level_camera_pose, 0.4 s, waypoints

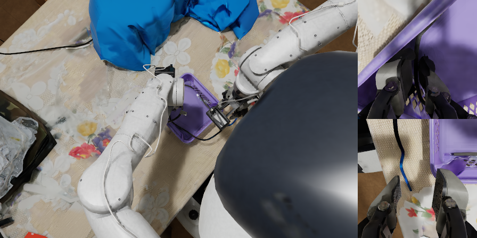R 165 864 159, -19 93 -31, -62 13 77, 38. L -34 943 194, 1 100 4, 100 -1 -1, 4. Camera 962, 0 99 16, 100 0 0
R541716290481593469438513577038 L491736299501600504600499499004

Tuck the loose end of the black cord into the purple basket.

R541716289481593468437513577037 L492736299501600504600499499000
